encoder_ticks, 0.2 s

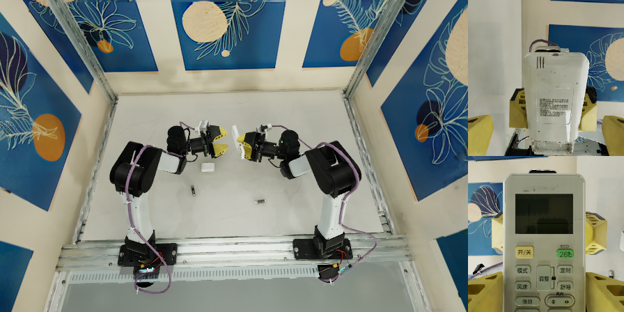R joints 21 111 42 68 -56 91, 355 -27 152, 24 97 -1, -3 0 -100, 54. L joints -18 116 50 64 60 -91, 380 27 147, 20 -98 -2, 5 -1 100, 79. Camera -176 3 956, 51 -1 -86, -3 -100 -1
2287,3310,2529,2825,1409,3080,54,1843,3369,2615,2779,2734,1017,79

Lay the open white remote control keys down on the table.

2287,3310,2529,2825,1409,3080,13,1844,3367,2619,2793,2740,1017,80
